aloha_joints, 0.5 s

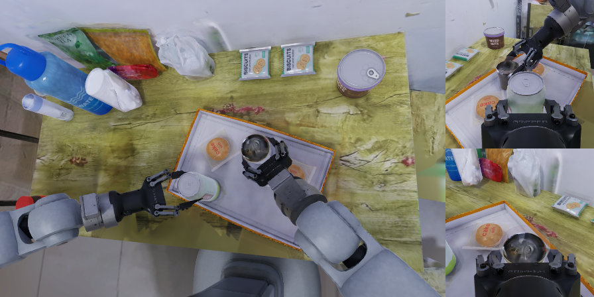R joints -63 38 -14 113 41 -27 5, 431 -93 65, 60 51 -62, 64 -77 0, 74. L joints 15 -18 70 -121 -49 4 7, 326 38 122, 29 -78 -55, -94 -35 0, 64. Camera 310 -203 719, 17 28 -94, 5 -96 -28
[0.260, -0.307, 1.216, -2.107, -0.862, 0.076, 0.119, 0.63, -1.094, 0.668, -0.236, 1.978, 0.715, -0.470, 0.082, 0.73]

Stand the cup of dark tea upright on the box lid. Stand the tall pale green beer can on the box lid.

[0.261, -0.309, 1.216, -2.105, -0.862, 0.074, 0.119, 0.23, -1.069, 0.662, -0.274, 1.965, 0.727, -0.443, 0.096, 0.33]
